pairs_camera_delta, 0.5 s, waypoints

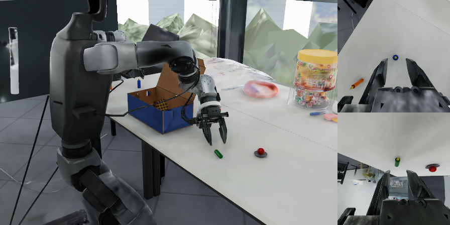R 138 81 981, 17 92 -34, 96 -9 26, 36. L -136 -159 1540, 22 62 75, 91 15 -39, 39. Camera 479, -1 -93 -37

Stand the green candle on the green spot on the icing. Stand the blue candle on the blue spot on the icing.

R: position x=+1 y=+23 z=+5 rotation rx=+0.2 ry=+0.4 rz=+0.1 grip=-1 | L: position x=+1 y=+21 z=+18 rotation rx=+0.3 ry=+0.1 rz=+0.3 grip=-1
